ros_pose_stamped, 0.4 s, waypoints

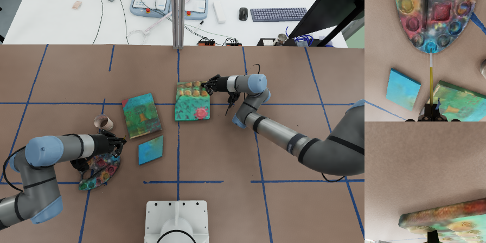R 692 -144 33, 39 64 -66, -86 51 0, 0. L 362 235 115, 29 -36 -89, 77 63 0, 4. Camera 194 -4 829, 34 -2 -94, -1 -100 2
right_pose: {position: {x: 0.6922, y: -0.1438, z: 0.0325}, orientation: {x: -0.450, y: 0.793, z: 0.201, w: 0.358}}
right_gripper: {position: 0.0000}
left_pose: {position: {x: 0.3621, y: 0.2355, z: 0.1150}, orientation: {x: 0.416, y: 0.878, z: -0.103, w: 0.214}}
left_gripper: {position: 0.0045}

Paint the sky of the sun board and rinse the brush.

right_pose: {position: {x: 0.6897, y: -0.1424, z: 0.0287}, orientation: {x: -0.452, y: 0.794, z: 0.201, w: 0.352}}
right_gripper: {position: 0.0002}
left_pose: {position: {x: 0.3562, y: 0.2436, z: 0.1450}, orientation: {x: 0.419, y: 0.877, z: -0.101, w: 0.214}}
left_gripper: {position: 0.0000}
